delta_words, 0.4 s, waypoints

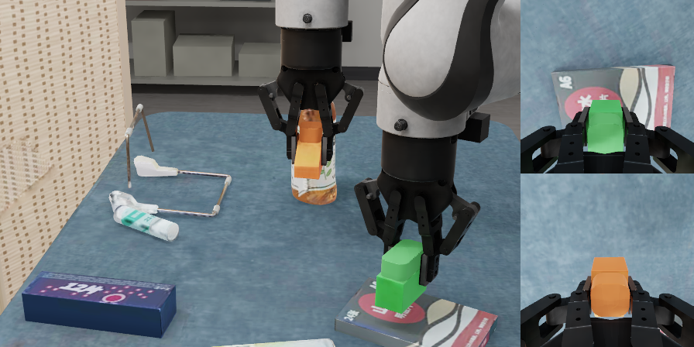R 63 345 909, 0 99 -11, 98 -2 -18, 29. L 163 406 724, 1 100 -3, 82 -2 -57, 29. Camera 481, 0 38 92, 100 0 0

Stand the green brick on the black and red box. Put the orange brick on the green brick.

R right 40 up 10 near 10 tipaway 1 cw 17 tipleft 1 close 29 L right 8 down 18 away 2 tipaway 1 ccw 1 close 29
